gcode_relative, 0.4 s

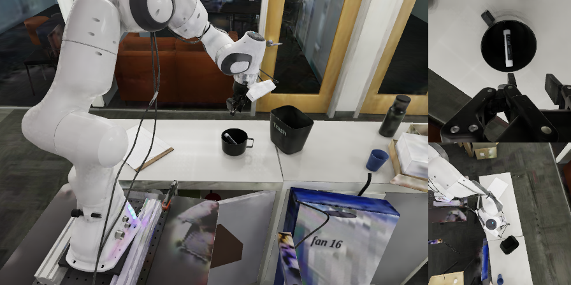R 567 -325 245, 12 16 -98, -80 60 0, 42. Camera -440 -385 912, 76 12 -64, 15 -99 0

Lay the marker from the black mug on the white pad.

G91 G1 X7.9 Y-4.0 Z-38.9 A0.1 B0.2 C2.7 S42.7
